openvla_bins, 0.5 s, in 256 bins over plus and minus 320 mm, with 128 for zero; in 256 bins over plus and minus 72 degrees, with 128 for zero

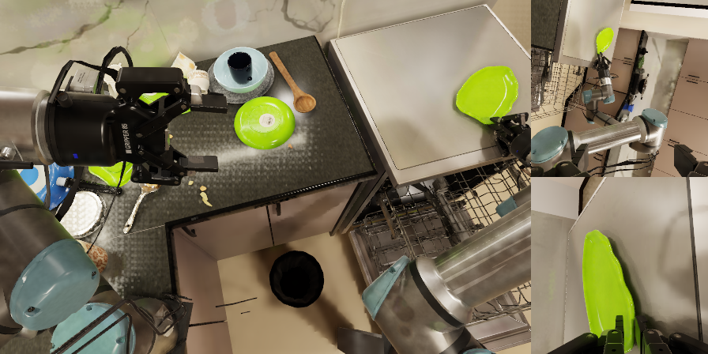R 659 -154 858, -2 -58 81, 17 80 58, 16. L -50 -47 353, 96 1 28, 22 -65 -73, 88. Camera 771, -6 -41 -91

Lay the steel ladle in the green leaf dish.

128 131 120 128 128 128 45 128 128 128 128 128 128 255
